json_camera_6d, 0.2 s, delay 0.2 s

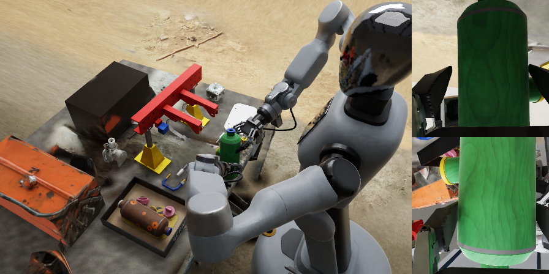R 92 37 1274, -73 65 -21, 57 41 -71, 76. L 90 102 1299, 34 -4 94, -93 -19 33, 85. Camera 1189, 1 -66 -75
{"right": {"position": [0.092, 0.037, 1.274], "rotation": [0.383, 0.638, 0.669, 0.569, 0.408, -0.714], "gripper": 0.076}, "left": {"position": [0.090, 0.102, 1.299], "rotation": [-0.162, 0.982, 0.097, -0.926, -0.185, 0.328], "gripper": 0.085}}

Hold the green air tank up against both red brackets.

{"right": {"position": [0.092, 0.038, 1.275], "rotation": [0.384, 0.637, 0.668, 0.568, 0.408, -0.715], "gripper": 0.035}, "left": {"position": [0.093, 0.101, 1.310], "rotation": [-0.158, 0.983, 0.097, -0.926, -0.182, 0.329], "gripper": 0.036}}
